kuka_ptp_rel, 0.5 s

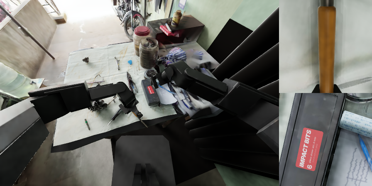R joints -42 31 63 -104 -52 -32 73, 545 -95 140, 28 24 -93, 47 -88 -8, 99. L joints 47 -25 -83 89 18 -67 -56, 420 87 16, 1 0 -100, -68 74 -1, 10. Torso joints 13. Base. Camera 220 25 577, 50 0 -87, -1 -100 -1

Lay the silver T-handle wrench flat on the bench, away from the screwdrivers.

R: GRIP(99.9)
L: PTP_REL {A1 0.74, A2 2.63, A3 -0.38, A4 -2.05, A5 5.25, A6 -0.07, A7 -4.15}
L: GRIP(0.0)
